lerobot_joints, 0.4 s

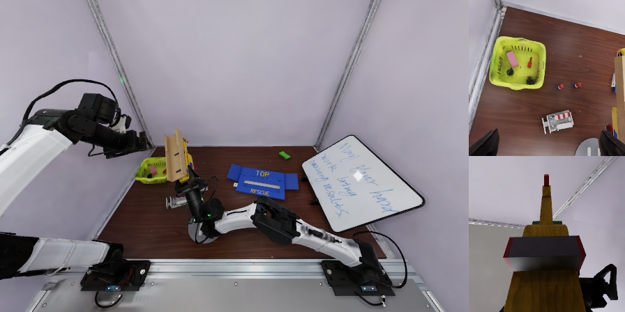R joints 74 164 124 85 37 116, 272 195 222, 73 38 57, -11 89 -45, 44. L joints -8 70 86 -66 -2 -18, 302 361 306, 64 -6 -77, 12 -98 17, 91. Camera -171 0 651, 78 1 -63, 0 -100 -1
{"right_j1.pos": 74.4, "right_j2.pos": 164.5, "right_j3.pos": 123.9, "right_j4.pos": 85.2, "right_j5.pos": 37.4, "right_j6.pos": 116.3, "right_grip.pos": 47, "left_j1.pos": -8.3, "left_j2.pos": 70.0, "left_j3.pos": 85.8, "left_j4.pos": -66.1, "left_j5.pos": -1.9, "left_j6.pos": -18.0, "left_grip.pos": 98}

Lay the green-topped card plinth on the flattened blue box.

{"right_j1.pos": 74.4, "right_j2.pos": 164.5, "right_j3.pos": 123.9, "right_j4.pos": 85.2, "right_j5.pos": 37.4, "right_j6.pos": 116.3, "right_grip.pos": 0, "left_j1.pos": -26.1, "left_j2.pos": 64.8, "left_j3.pos": 83.1, "left_j4.pos": -62.5, "left_j5.pos": -17.5, "left_j6.pos": -40.2, "left_grip.pos": 98}
